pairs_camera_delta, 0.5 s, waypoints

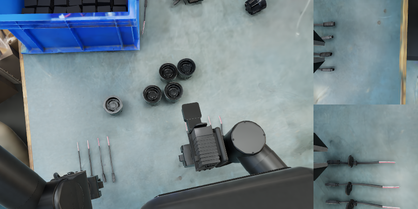R 106 166 886, -2 34 94, 98 -16 8, 19. L -189 232 861, -2 15 99, -98 21 -5, 19. Camera 955, 0 -24 -97

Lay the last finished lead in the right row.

R: position x=+50 y=-14 z=-24 rotation rx=+0.4 ry=+1.3 rz=-1.9 grip=+1 | L: position x=+0 y=+0 z=+0 grip=+1
